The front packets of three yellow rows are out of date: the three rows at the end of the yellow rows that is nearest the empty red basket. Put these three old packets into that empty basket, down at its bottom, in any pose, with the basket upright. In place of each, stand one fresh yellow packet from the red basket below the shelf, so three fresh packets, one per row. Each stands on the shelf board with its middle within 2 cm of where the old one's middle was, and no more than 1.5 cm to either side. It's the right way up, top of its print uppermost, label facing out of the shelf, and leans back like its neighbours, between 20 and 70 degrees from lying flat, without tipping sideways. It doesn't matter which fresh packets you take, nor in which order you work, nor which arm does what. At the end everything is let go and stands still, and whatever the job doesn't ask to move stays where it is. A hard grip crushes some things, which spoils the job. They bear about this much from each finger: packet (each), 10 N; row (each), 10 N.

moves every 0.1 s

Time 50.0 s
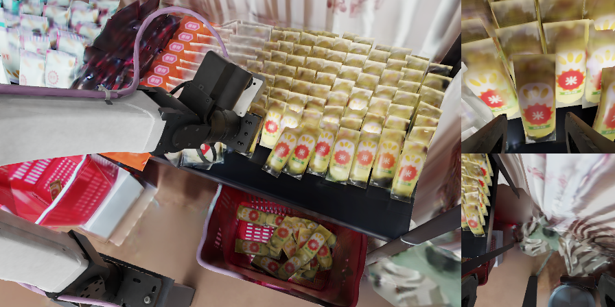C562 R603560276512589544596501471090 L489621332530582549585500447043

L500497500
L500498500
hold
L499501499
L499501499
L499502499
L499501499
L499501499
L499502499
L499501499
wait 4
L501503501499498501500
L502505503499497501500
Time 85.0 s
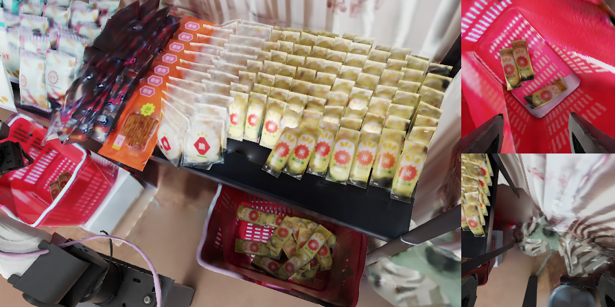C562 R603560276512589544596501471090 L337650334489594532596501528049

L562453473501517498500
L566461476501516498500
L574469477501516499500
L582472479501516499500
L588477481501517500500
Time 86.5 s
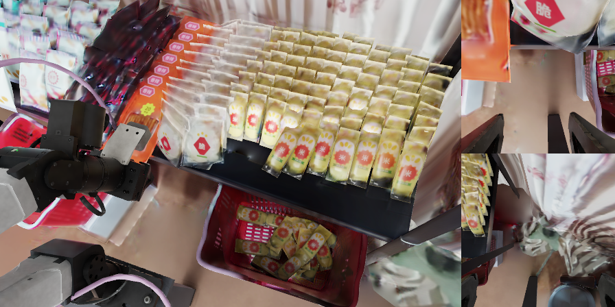C562 R603560276512589544596501471090 L437625308508593536593506464049

L555517470497496502500
L556520469499496503500
L559521472502496502500
L563525472504497501500
L569524476507497498500
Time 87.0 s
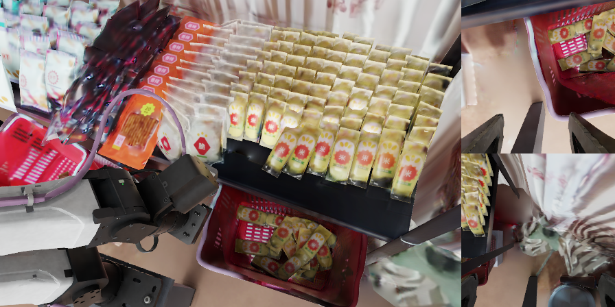C562 R603560276512589544596501471090 L462635290505596529585511449049

L577524478509499494500
L582526478510501492500
L579532475509503492500
L575537473508505492500
L564540476507505493500
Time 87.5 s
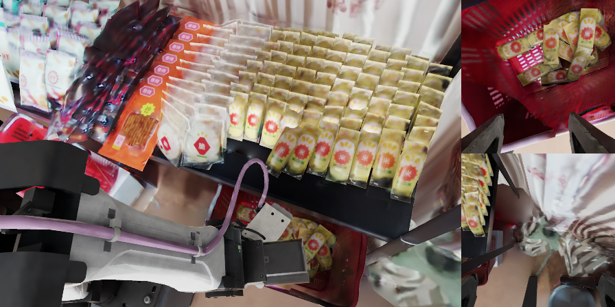C562 R603560276512589544596501471090 L490647278511593534579512440049

L555541480506505494500
L538536489505503496500
L524532495505501497500
L510519501504500498500
L503511503504499499500
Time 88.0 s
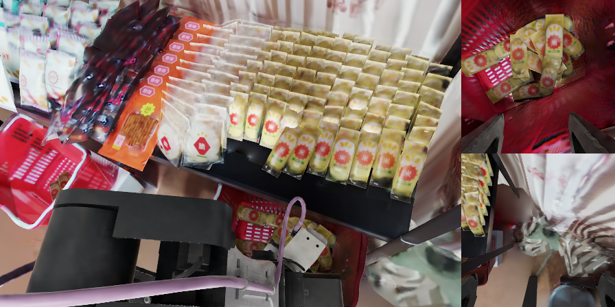C562 R603560276512589544596501471090 L506661271519592535576510435049

L499505504503499500500
L498505504503499501500
L496505504503499502500
L496505504503499502500
L495505503503499502500
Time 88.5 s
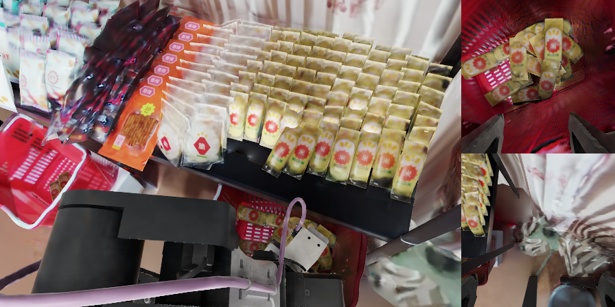C562 R603560276512589544596501471090 L506661272519591537576510436049

L495504502
L497502501
hold
hold
hold
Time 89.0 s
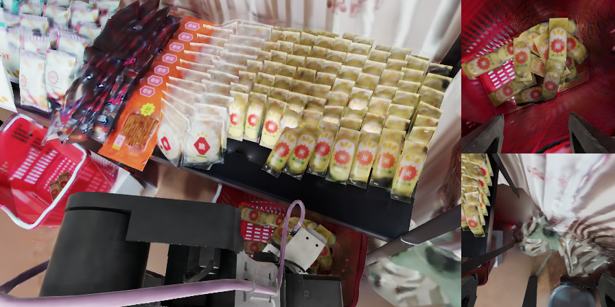C562 R603560276512589544596501471090 L505662272518591539577512437049

hold
L499513499497502500500
L499526498495503500500
L501543500490506499500
L505552502484508499500
L512550508481509498500
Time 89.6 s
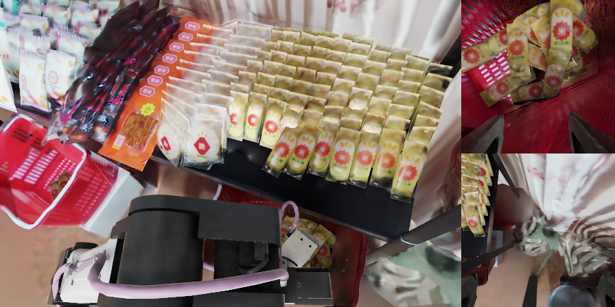C562 R603560276512589544596501471090 L503674273516593533575510435049

L521543508479511496500
L528536505482515495500
L528534501485519496500
L522532497490521498500
L516531495493522499500
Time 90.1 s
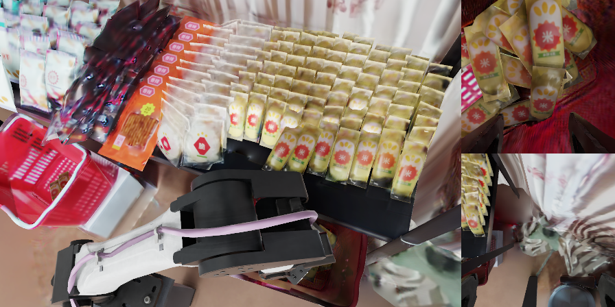C562 R603560276512589544596501471090 L510692278520597514565498424049

L509519494495517499500
L505508496496511499500
L503500497497507498500
L504498499497504498500
L504498499497503498500
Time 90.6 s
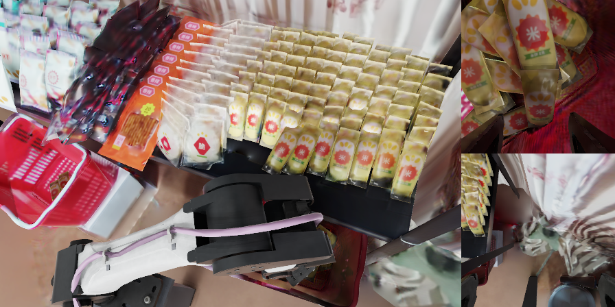C562 R603560276512589544596501471090 L511696277520597511557497418049

L502499499497503498500
L502499499498502498500
L501499499
hold
hold
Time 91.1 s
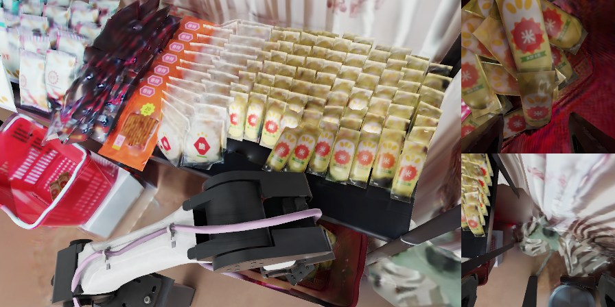C562 R603560276512589544596501471090 L511696277522597508555494417049

hold
hold
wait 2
L502500502496501506500
L503502502492501512500
L504505502493501512500
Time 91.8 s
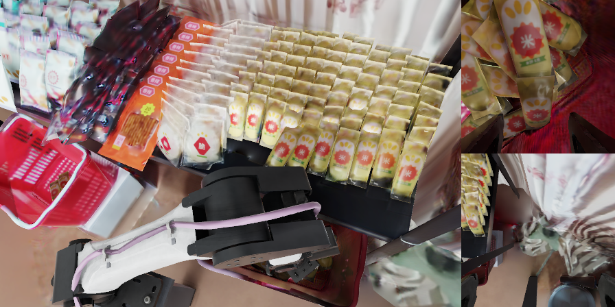C562 R603560276512589544596501471090 L513696277519598506555494417049

L498509499494502510500
L497509502496500507500
L500509505497499504500
L502509506
L504508506
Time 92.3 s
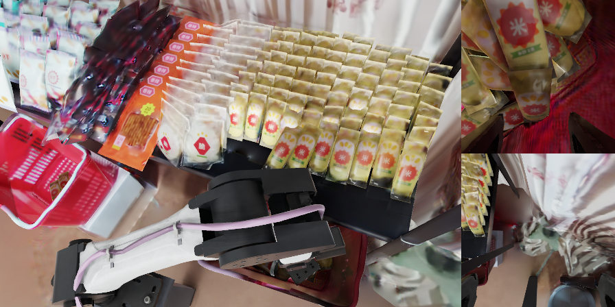C562 R603560276512589544596501471090 L512699275510599500553495416049

L504509506
L504509506
L504509506
L503510505
L503510504
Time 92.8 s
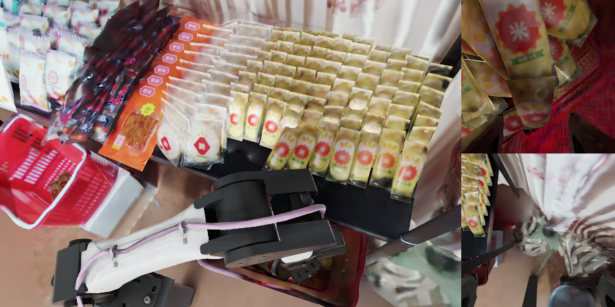C562 R603560276512589544596501471090 L512702276510600500554494416049

L503510504
L502511503
L502512503
L501511502
L501511502
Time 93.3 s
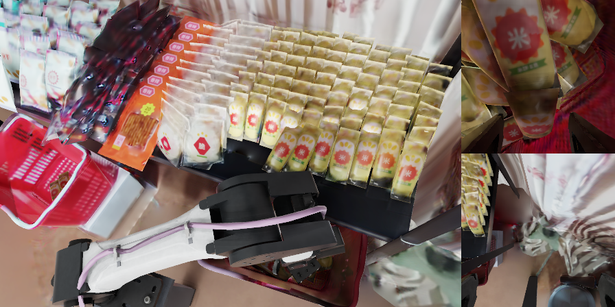C562 R603560276512589544596501471090 L513704276511599500554494416049

L501511501
L500510501
L498511500
L497512499
L498510499
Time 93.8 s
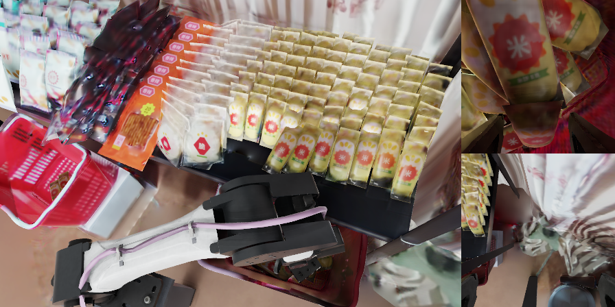C562 R603560276512589544596501471090 L514707277511599500555494416049

L498508499
L498506499
L498505499
L498505499
L497505499
L497505499
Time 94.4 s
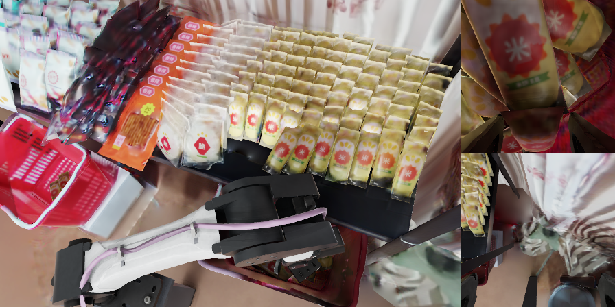C562 R603560276512589544596501471090 L514708277511599500555494416049

L497503499
L498501499
hold
hold
L500500500500500500482
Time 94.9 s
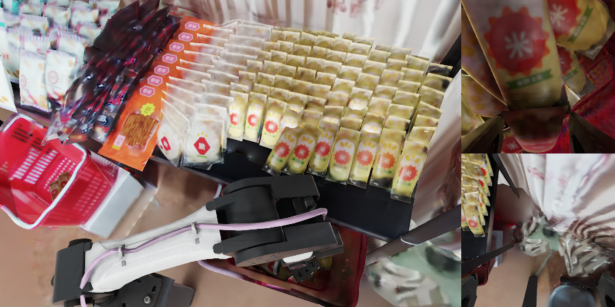C562 R603560276512589544596501471090 L513709277511599500555494416045

L500500500500500500482
L500500500500500500490
hold
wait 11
L498491501502497498500
L496482502504495497500
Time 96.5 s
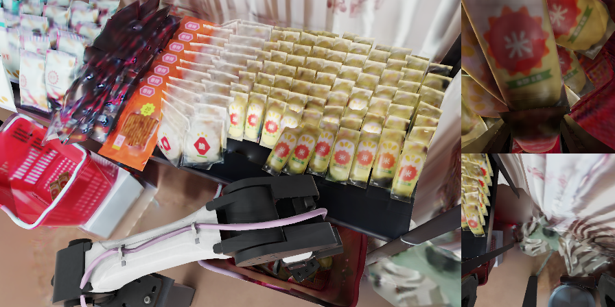C562 R603560276512589544596501471090 L512709277511599500555494417034

L488472509510486493500
L489463517516477489500
L488457524519472486500
L490454527521470485500
L487450527520471483500
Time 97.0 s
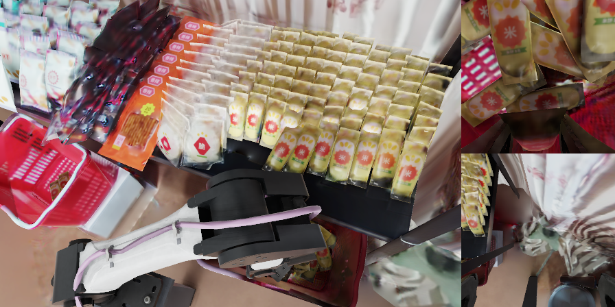C562 R603560276512589544596501471090 L498700280511598515572503431033

L484448526519472483500
L483445522517476483500
L484444518516479484500
L486438514514484486500
L489433512513487487500
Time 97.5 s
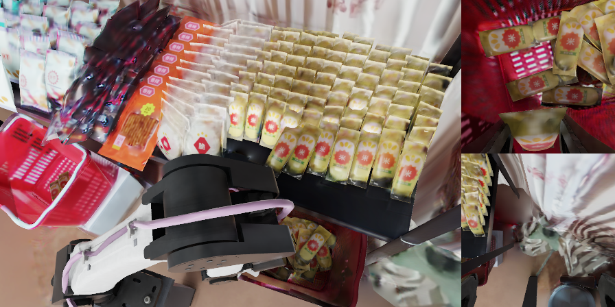C562 R603560276512589544596501471090 L484679285515592536589504454033

L491427511511490489500
L490424510510492491500
L487423512507494496500
L485423514506496499500
L483425522503496504500
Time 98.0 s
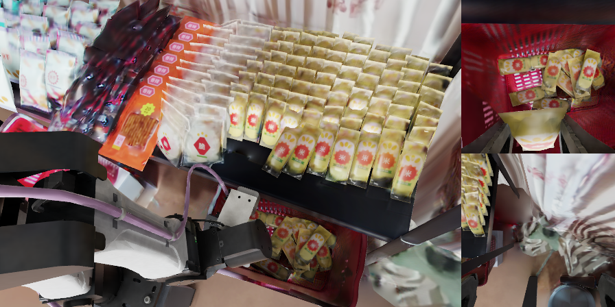C562 R603560276512589544596501471090 L485647288527586544592491461033

L478429529501497508500
L480435539499498512500
L487438543496501512500
L492446549495502511500
L495453551494504508500
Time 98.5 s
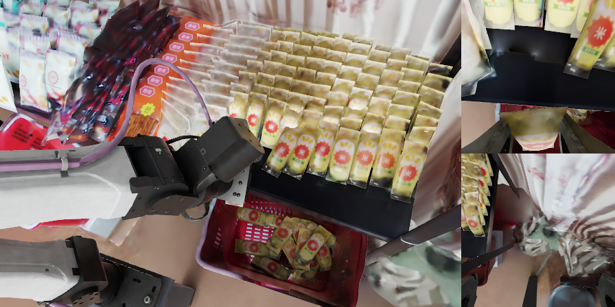C562 R603560276512589544596501471090 L483619309519587546595494471033

L496464554496505506500
L496475556497506504500
L498488550499507503500
L502494546500507501500
L508499537502507499500
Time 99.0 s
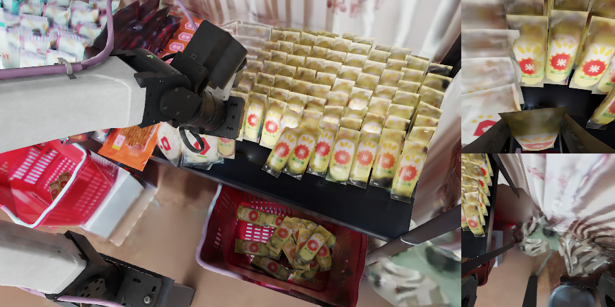C562 R603560276512589544596501471090 L481613330515590541596497471033

L512501533503506498500
L512498522504504497500
L511492516505503497500
L509488511506502496500
L508487511506502496500
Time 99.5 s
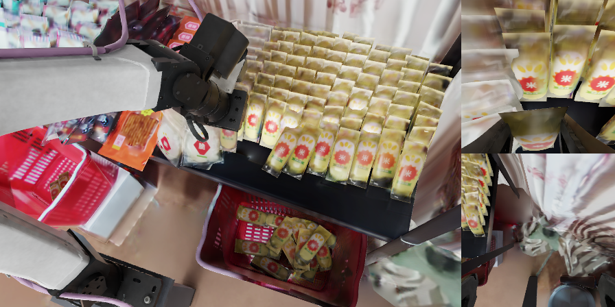C562 R603560276512589544596501471090 L482617335515591539595498468033

L508488510505501496500
L507488510505501497500
L506489509505501497500
L504491507504500498500
L502494504
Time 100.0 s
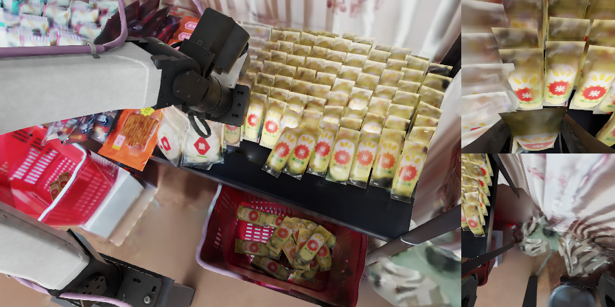C562 R603560276512589544596501471090 L484615337518589542594497466033

L500495502
L500496501
L499497501
L499497500
L499497500
L499498500
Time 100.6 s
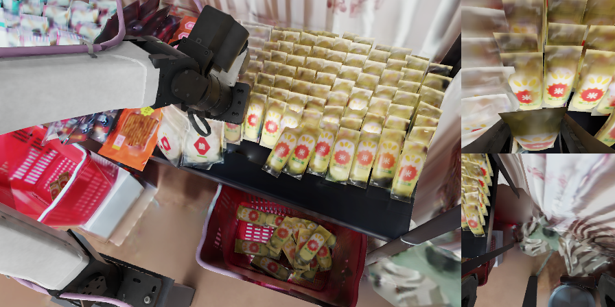C562 R603560276512589544596501471090 L484614338519588543594497466033

hold
hold
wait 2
L501507500
L501514502
L501519502
